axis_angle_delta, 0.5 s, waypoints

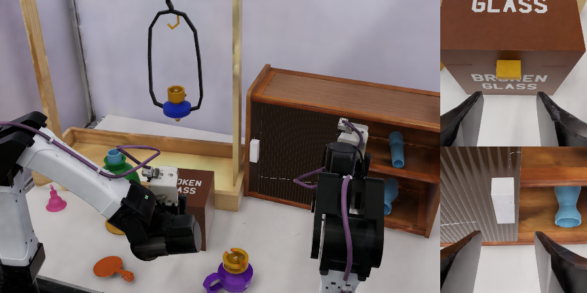R 435 -284 180, 97 -6 -22, -6 -100 -1, 47. L 214 62 139, 95 16 -27, 17 -98 1, 45. Camera -545 -301 884, 79 26 -55, 31 -95 0

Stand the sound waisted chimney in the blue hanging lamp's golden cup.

right position: -6.9 -8.3 1.9; rotation: -0.10 -0.99 0.01 17.3; gripper: 6.0
left position: 0.0 0.0 0.0; gripper: 4.5
